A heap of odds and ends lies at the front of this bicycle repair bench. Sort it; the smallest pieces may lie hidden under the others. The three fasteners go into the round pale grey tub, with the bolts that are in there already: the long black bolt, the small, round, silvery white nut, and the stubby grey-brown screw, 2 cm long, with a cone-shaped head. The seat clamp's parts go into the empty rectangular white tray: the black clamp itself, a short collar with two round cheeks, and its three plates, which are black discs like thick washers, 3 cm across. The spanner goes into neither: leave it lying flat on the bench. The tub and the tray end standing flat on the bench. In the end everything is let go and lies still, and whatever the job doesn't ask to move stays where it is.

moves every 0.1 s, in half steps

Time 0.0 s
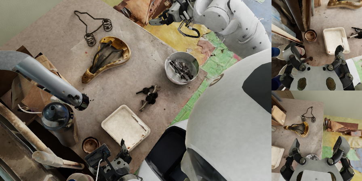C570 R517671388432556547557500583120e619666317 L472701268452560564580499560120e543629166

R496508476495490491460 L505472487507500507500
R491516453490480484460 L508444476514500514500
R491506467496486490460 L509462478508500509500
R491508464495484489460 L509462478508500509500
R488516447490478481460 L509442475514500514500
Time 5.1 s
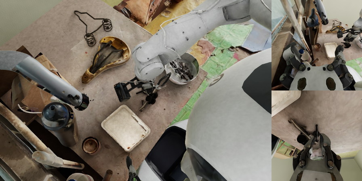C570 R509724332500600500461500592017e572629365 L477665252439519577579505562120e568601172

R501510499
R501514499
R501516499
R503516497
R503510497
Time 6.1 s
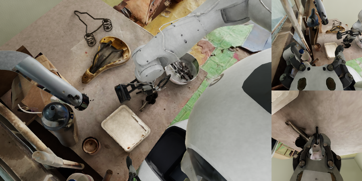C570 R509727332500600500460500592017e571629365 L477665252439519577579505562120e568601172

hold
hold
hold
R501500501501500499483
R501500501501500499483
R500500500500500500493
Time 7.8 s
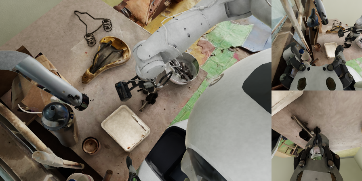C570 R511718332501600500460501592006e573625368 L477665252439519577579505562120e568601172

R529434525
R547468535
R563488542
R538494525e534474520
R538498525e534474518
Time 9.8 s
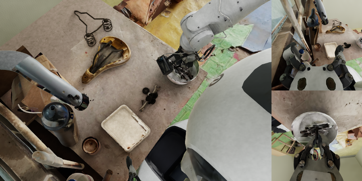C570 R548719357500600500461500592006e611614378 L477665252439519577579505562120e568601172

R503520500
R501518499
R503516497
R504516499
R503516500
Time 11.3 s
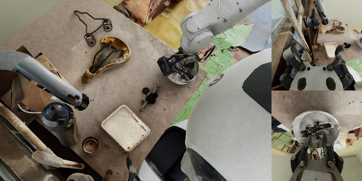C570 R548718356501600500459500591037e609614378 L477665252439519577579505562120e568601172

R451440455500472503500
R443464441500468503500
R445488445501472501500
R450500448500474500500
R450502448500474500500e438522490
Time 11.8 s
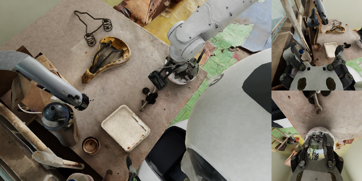C570 R536712343500600500438500579037e596614378 L477665252439519577579505562120e568601172

R452502447500474500500e437522486
R453502445500476500500
R453502448500476500500
R450502448500476500500
R454500452500478500500
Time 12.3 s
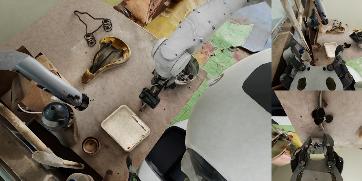C570 R524713330500600500423500564037e580618374 L477665252439519577579505562120e568601172

R471500470500486500500
R479500476500490500500
R479500476500488500500
R478500474500488500500e462490486
R481500483500490500500e466488488
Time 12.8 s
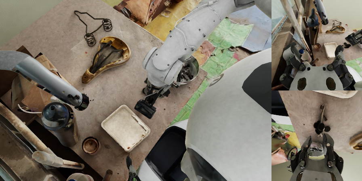C570 R518713323500600500417500555037e572619370 L477665252439519577579505562120e568601172

R485500490501492499500
R487500490500494500500
R490500490
R492500491500496500500
R490500490500494500500e480490491
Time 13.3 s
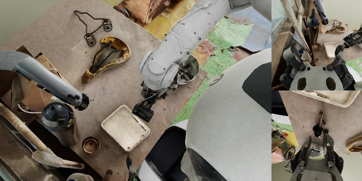C570 R515713320500600500414500551037e568618368 L477665252439519577579505562120e568601172

R490500490500494500500e479488492
R494498497
hold
hold
hold
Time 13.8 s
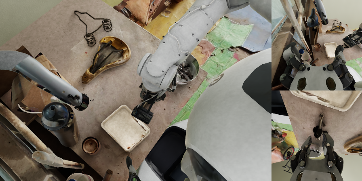C570 R514713319500600500413500550037e566617368 L477665252439519577579505562120e568601172

R499518501500500500512
R499532501500500500512
R504538502501500499507
R503530500
R503522500
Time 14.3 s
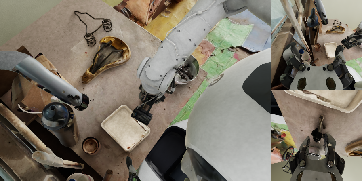C570 R514720320500600501413500550049e565619366 L477665252439519577579505562120e568601172

R501518499
R501516499
R501516499
R503516500
R503516500
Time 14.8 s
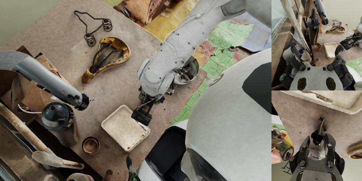C570 R514723320500600501413500550049e565621365 L477665252439519577579505562120e568601172

R501514499
R501508499
R501504499
hold
hold
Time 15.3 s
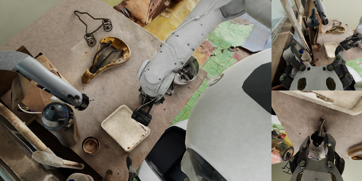C570 R514725320500600501413500550049e564622365 L477665252439519577579505562120e568601172

R501502499500500500460
R501502499500500500460
R501500499500500500460
R500500500500500500460
R500500500500500500460
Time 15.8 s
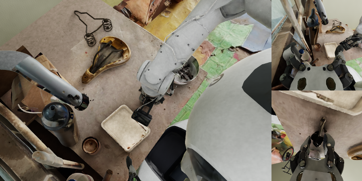C570 R514725320500600501413500550043e564622365 L477665252439519577579505562120e568601172

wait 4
R500480500
R500462500
R480438491499504501490
R465424481500508503490
R446448466500506503490
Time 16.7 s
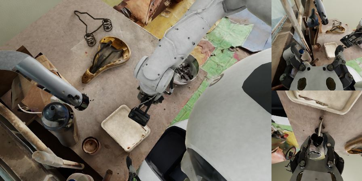C570 R511714317501600500415501552043e562618364 L477665252439519577579505562120e568601172

R437478458500506503490
R439494456501508501490
R440496455500508500490
R439496453500506500490
R439496453500506500490
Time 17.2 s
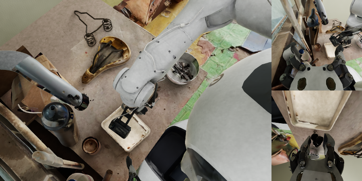C570 R496712306500600501418500557043e551620353 L477665252439519577579505562120e568601172

R442506454500508500490
R444514459499508501490
R454516464500506500490e466504444
R468510475e475498460
R482518490500502500490
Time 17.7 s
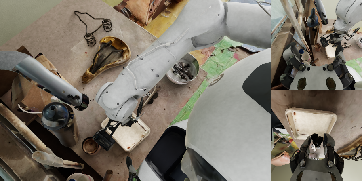C570 R486715297500600500421500561043e543622340 L477665252439519577579505562120e568601172

R493526498
R499528501
R499520499500502500490
R497516500
R496514498
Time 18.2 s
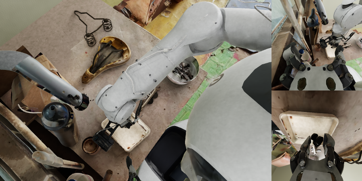C570 R485721297500600500422500563043e543625337 L477665252439519577579505562120e568601172

R497514500
R499514499
R499514499500502500490
R499508499
hold
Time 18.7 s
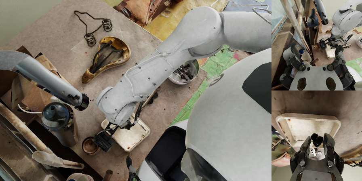C570 R485724296501600500422501563043e543627335 L477665252439519577579505562120e568601172

hold
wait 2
R499498501501500501514
R499498501501500501509
R503474503500500500507
R504452507
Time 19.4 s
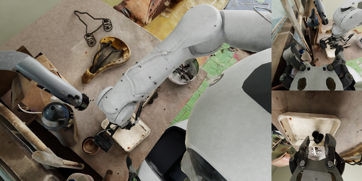C570 R485721296501600500423500563051e543625338 L477665252439519577579505562120e568601172

R521454524500498500500
R542466540
R542480543
R542488540500498500500
R550494543500496500500
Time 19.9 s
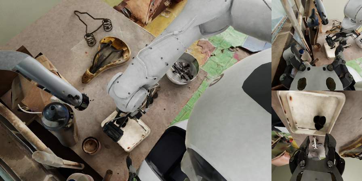C570 R495715305501600500421500562051e549621350 L477665252439519577579505562120e568601172

R547498546
R550500546500498500500
R549500545
R544500543500498500500
R528498526
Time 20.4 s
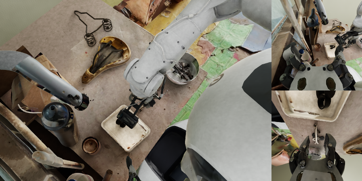C570 R506715316500600500420500560051e558618362 L477665252439519577579505562120e568601172

R522504520
R522510517501498501500
R521512519
R517508514
R514506512
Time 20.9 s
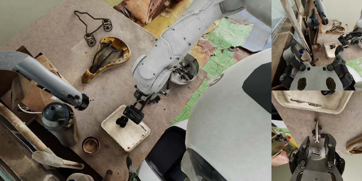C570 R510717319500600500420500559051e562618365 L477665252439519577579505562120e568601172

R513506510
R511506509500498500500
R511504509
R511504509
R507502507
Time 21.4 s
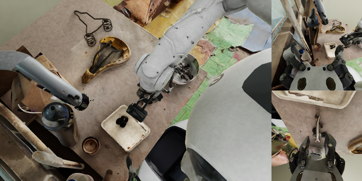C570 R512718321500600500419500559051e564618366 L477665252439519577579505562120e568601172

R503502503
hold
hold
hold
R501514501500500500469
R501524501500500500469
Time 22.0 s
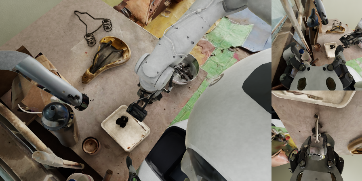C570 R512719322499600500419499559041e564618366 L477665252439519577579505562120e568601172

R503528500500500497480
R501522499
R500514500
R501514499
R501514499
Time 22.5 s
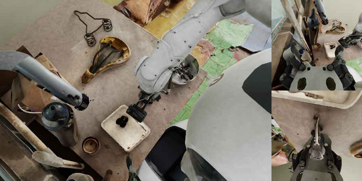C570 R512724322500600501419500559021e564621365 L477665252439519577579505562120e568601172

R503516497
R501516499
R501514499
R501506499
hold
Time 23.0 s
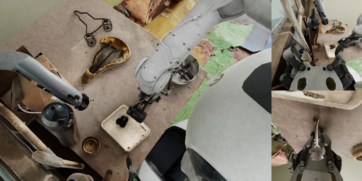C570 R512727322500600501419500559021e563622364 L477665252439519577579505562120e568601172

hold
hold
R501502499500498500479
R501502499500498500479
R501500499500500500490
R501500499500500500492
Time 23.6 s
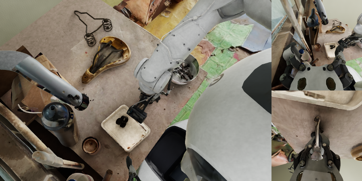C570 R512727322500600501419500558009e564622364 L477665252439519577579505562120e568601172

R501500499500500500492
R500500500500500500492
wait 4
R504484499
R507466496
R526468486
R537480478
R544492477
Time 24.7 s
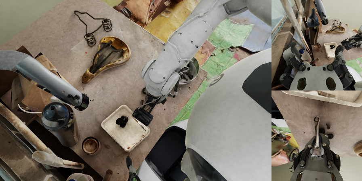C570 R518722319500600500419500559009e566620366 L477665252439519577579505562120e568601172

R529494486
R519508490
R513518493e510518499
R513520493e511520497
R510516496
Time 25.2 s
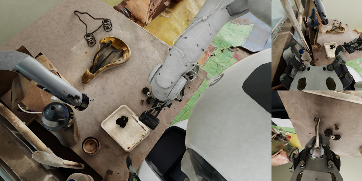C570 R523725316501600501419500558009e568623366 L477665252439519577579505562120e568601172

R506512497
R506512497
R506512497
R506512497
R504510499
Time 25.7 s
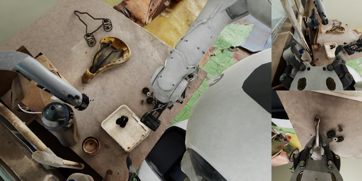C570 R525727315501600501419500558009e568625366 L477665252439519577579505562120e568601172

R501506499
hold
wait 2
R500498500499500501514
R500498500500500500514
R499480501500508500511
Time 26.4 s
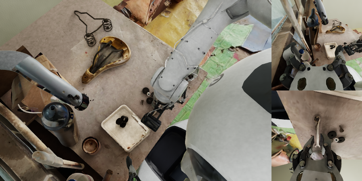C570 R525728315501600500419500559020e569625366 L477665252439519577579505562120e568601172

R499460501500516500500
R491456505500528503500
R490464510500536503500
R484472515500538500500
R481478518500540500500
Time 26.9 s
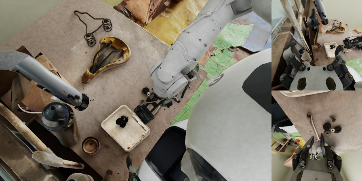C570 R523719317500600501439500579021e571623368 L477665252439519577579505562120e568601172

R477486522499540501500
R478494524499540499500
R477498525500540500500
R477500525500538500500
R487500515499522501500
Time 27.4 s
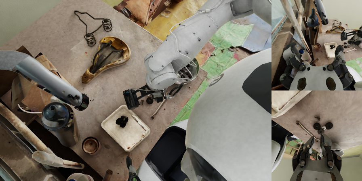C570 R518718323500600501469500595021e573625368 L477665252439519577579505562120e568601172

R488500514499520501500
R487500512500524500500e497498500
R484500515500524500500e494496500
R488498511500514500500
R490500510500512500500
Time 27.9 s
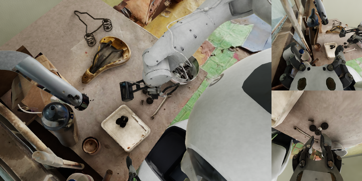C570 R515719325501600500485500599021e573625368 L477665252439519577579505562120e568601172

R489498508499514501500
R489500508499516501500
R490500510500518500500
R491500511500516500500
R494498506500508500500
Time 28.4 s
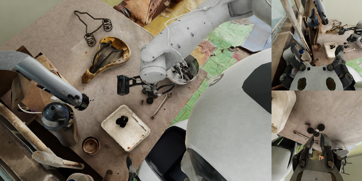C570 R513719328501600500498500600021e573626368 L477665252439519577579505562120e568601172

hold
hold
hold
R520504495499488501516
R538508494499478501516
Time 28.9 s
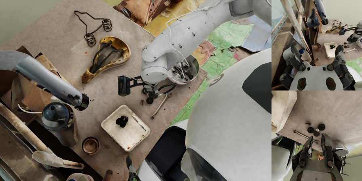C570 R515719327500600500493500600031e574626368 L477665252439519577579505562120e568601172

R540510495500480500510
R518516499501486499500
R504524502500490500500
R501526501500492500500
R504522499500494500500
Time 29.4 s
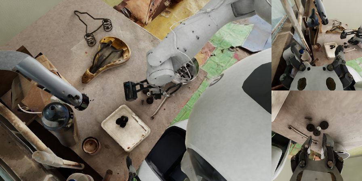C570 R519724327500600500483500599036e576627369 L477665252439519577579505562120e568601172

R501514499
R503512500
R500514500
R501516499
R501516499
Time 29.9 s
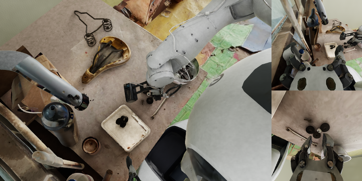C570 R519727327500600500482500598036e575628368 L477665252439519577579505562120e568601172

R503512500
R501506499
hold
hold
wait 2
R500502500500498500463
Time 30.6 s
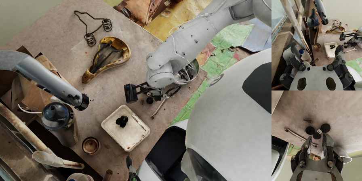C570 R519728327500600500482500598031e575629367 L477665252439519577579505562120e568601172

R500502500500498500463
R500500500500500500474
R500500500500500500474
R500500500500500500474
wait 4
R500480500
R500460500
R493438493500484500490
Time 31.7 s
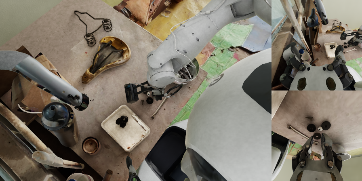C570 R520723326501600500479501598026e575627368 L477665252439519577579505562120e568601172

R486428486501470501490
R475448463501464501490
R469472444501464501490
R478490457500478500490
R478496460500478500490
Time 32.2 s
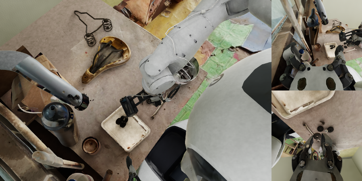C570 R514715316500600500455500589026e566622366 L477665252439519577579505562120e568601172

R473498449500470500490
R477498456500476500490
R478498460501478501490
R474500450503472500490e448486461
R478498454500478500490e454482467
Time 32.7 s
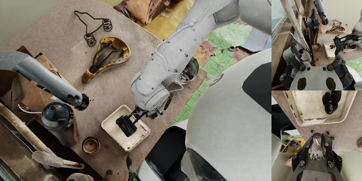C570 R508715304500600500435501576026e556622358 L477665252439519577579505562120e568601172

R474498458501476501490
R471500450503470500490
R478498454500478500490
R482512464500480500490
R482524467500476500490
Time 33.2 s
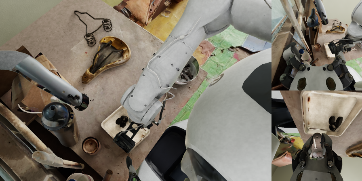C570 R503715295500600500422500563026e548621350 L477665252439519577579505562120e568601172

R485524462500476500490
R490526481501486499490
R496528493501492499490
R500526500500494500490
R501520499
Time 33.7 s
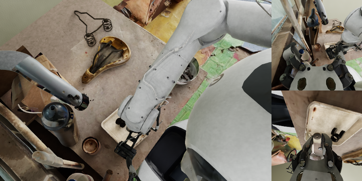C570 R501722290500600500414500552026e545624343 L477665252439519577579505562120e568601172

R500516500500498500490
R500514500500496500490
R501514499
R501514499501496499490
R500512497
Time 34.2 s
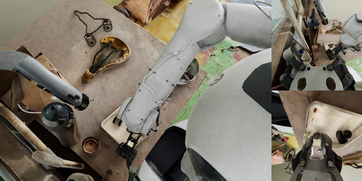C570 R501726290500600500413500549026e545625342 L477665252439519577579505562120e568601172

R499506499
Re507510502
Re506508503
hold
hold
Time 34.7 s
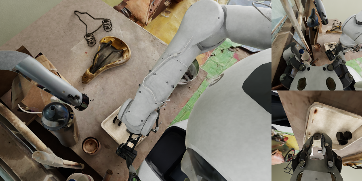C570 R501726289500600501413500549026e546626341 L477665252439519577579505562120e568601172

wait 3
R500500503500500500514
R501498501500500500509
R500472500500500500507
R500444500
R498438510500484503500
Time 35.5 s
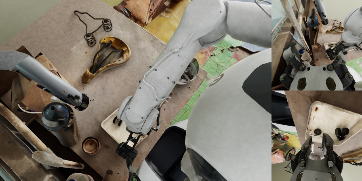C570 R501720290501600500412501547035e546623344 L477665252439519577579505562120e568601172

R501448518500468503500
R508464534500462500500
R509474541500464500500
R513488551501464501500
R516496551501464501500
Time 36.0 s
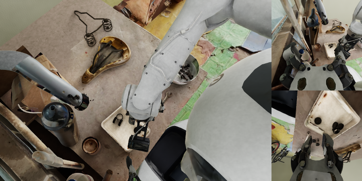C570 R503713298500600500401500515035e548615352 L477665252439519577579505562120e568601172

R520500553500464500500
R519500551500464500500
R517500553501464499500
R519500551501464499500e528488532
R519500551500464500500e528486532
